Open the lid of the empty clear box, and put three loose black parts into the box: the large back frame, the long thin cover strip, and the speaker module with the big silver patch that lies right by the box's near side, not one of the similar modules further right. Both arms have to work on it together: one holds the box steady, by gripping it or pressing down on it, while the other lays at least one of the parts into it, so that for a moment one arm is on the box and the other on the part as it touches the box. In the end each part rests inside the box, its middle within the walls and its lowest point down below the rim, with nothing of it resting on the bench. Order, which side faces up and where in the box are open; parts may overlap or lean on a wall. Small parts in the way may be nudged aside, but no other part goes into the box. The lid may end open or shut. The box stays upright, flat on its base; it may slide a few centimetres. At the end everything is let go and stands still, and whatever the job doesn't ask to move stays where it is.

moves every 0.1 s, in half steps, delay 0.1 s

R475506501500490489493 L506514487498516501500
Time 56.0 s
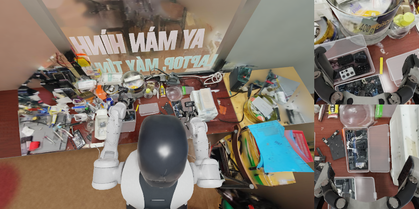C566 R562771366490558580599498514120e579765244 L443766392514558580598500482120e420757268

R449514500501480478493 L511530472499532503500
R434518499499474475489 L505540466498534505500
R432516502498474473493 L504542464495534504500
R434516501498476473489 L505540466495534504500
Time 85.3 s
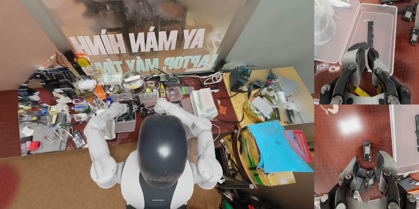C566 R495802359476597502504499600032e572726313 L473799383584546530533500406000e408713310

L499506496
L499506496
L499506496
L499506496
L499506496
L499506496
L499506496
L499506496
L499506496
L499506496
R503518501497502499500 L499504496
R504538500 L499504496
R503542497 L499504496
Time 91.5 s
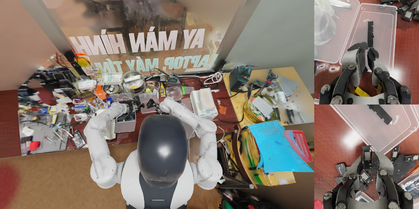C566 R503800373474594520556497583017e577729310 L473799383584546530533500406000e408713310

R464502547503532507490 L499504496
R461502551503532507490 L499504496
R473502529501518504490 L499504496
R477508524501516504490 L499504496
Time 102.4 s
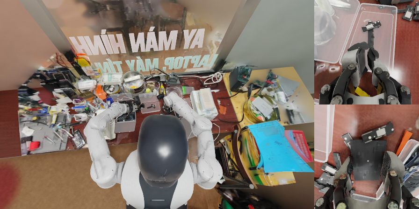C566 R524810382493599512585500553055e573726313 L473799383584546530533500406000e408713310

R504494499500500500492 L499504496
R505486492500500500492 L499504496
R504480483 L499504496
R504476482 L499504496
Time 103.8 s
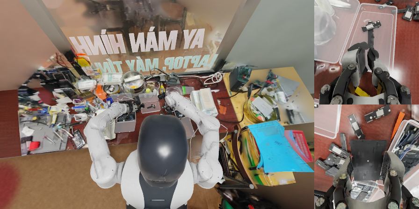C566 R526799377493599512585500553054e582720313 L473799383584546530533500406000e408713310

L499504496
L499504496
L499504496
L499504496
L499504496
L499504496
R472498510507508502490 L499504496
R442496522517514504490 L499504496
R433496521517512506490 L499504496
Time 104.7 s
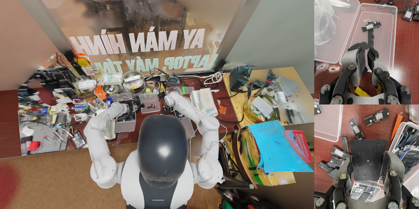C566 R523798379493598516587498549054e580720313 L473799383584546530533500406000e408713310

R435500516515512505490 L499504496
R433500521517514506490 L499504496
R436500517515512507490 L499504496
R437500519515514505490 L499504496
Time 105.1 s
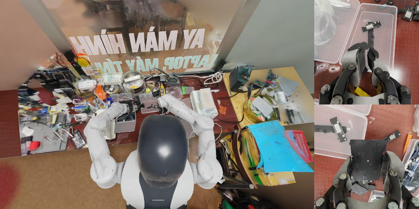C566 R510797383491595529592497539054e573723314 L473799383584546530533500406000e408713310

R434498523518516504490 L499504496
R436498517517512504490 L499504496
R442504515515510505490 L499504496
R449508517513512506490 L499504496
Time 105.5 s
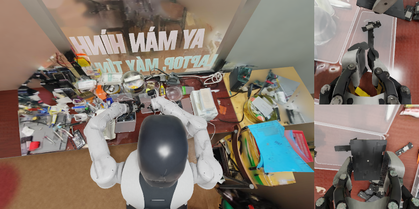C566 R497796388492591541596496529054e563725314 L473799383584546530533500406000e408713310

R453508511510510505490 L499504496
R473506508507506502490 L499504496
R489516504e481520488 L499504496
R497526503e486524486 L499504496
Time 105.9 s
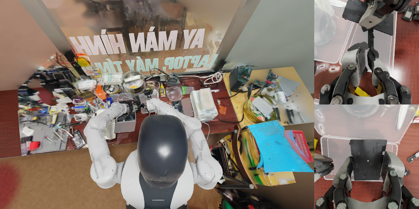C566 R490797390492588547597496524054e556727313 L473799383584546530533500406000e408713310

R495532493 L499504496
R497524497501502502490 L499504496
R496516501 L499504496
R498512501 L499504496
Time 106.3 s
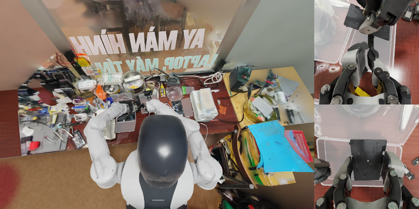C566 R489801390492588547597497523054e554730311 L473799383584546530533500406000e408713310

R498512501 L499504496
R500514500 L499504496
R500516500 L499504496
R500512500 L499504496
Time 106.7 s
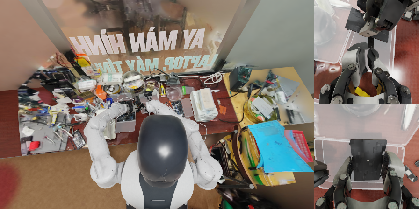C566 R489804390492588547597497522054e553731310 L473799383584546530533500406000e408713310

R500506500 L499504496
L499504496
L499504496
L499504496
L499504496
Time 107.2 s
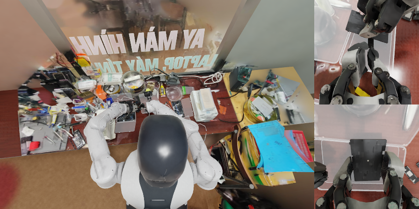C566 R489804390492588548597497522054e552732310 L473799383584546530533500406000e408713310

L499504496
L499504496
L499504496
L499504496
L499504496
L499504496
L499504496
L499504496
R500500500500500500515 L499504496
R500500500500500500515 L499504496
R499482496500500500511 L499492496
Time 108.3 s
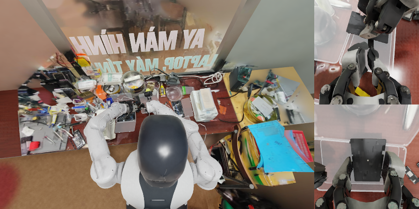C566 R489805390492588548597497522061e553732310 L473799383584546530533500406000e408713310

R500466494 L497482497
R507450491502496499500 L482466498498498501519
R515442488502494499500 L469452503500498500519
R525430482500488500500 L452440503502498499540
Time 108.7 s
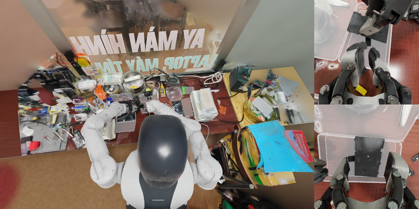C566 R490799388492588547597497523067e558730311 L471797381583548529533499406009e405709309

R532420477500484500500 L444438499501500497534
R523448487503490501500e548494501 L463458503501500497522
R507480497e513506495 L488480507504498499507
R498500494 L503490501
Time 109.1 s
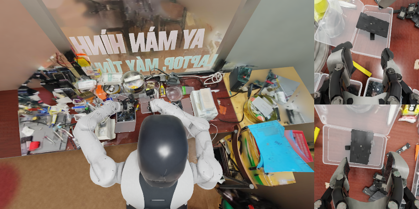C566 R495787385488587548595496531067e568727313 L463789381583548529534499406048e398703307

L499492503
L498492505
L498492505
L500494504
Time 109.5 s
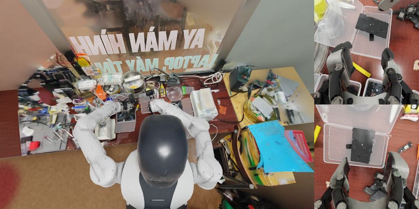C566 R495787384488587547595497531067e568728312 L463788381583547530534500406049e398703307

L499496503
hold
hold
hold
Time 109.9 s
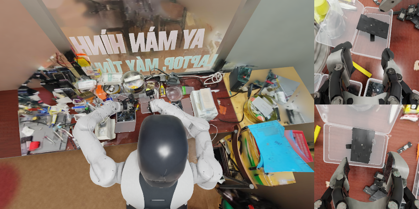C566 R495787385488587547595497531067e568728312 L463788381583547530534500406049e398702307

hold
hold
hold
hold
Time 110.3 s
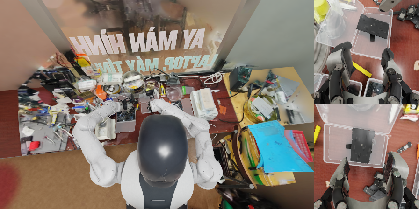C566 R495787385488587547595497531067e568728312 L463788381583547530534500406049e398702307

hold
hold
hold
hold
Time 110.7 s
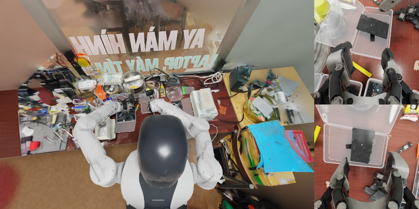C566 R495787385488587547595497531067e568728312 L463788381583547530534500406049e398702307

done
